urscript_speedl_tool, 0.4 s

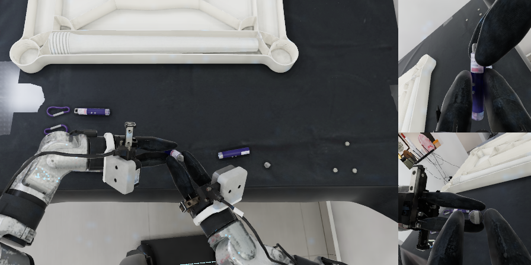R -16 593 115, -53 10 84, 75 52 40, 18. L -35 602 129, 94 34 9, -13 57 -81, 12. Camera 719, 3 96 26, 100 -3 0

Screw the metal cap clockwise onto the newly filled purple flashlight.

speedl(in_tool([-0.001, 0.000, -0.002, 0.00, 0.00, 0.00]), a=5) # right
rq_move(192) # right
speedl(in_tool([0.001, -0.001, 0.000, 0.00, 0.01, 0.00]), a=5) # left
rq_move(255) # left
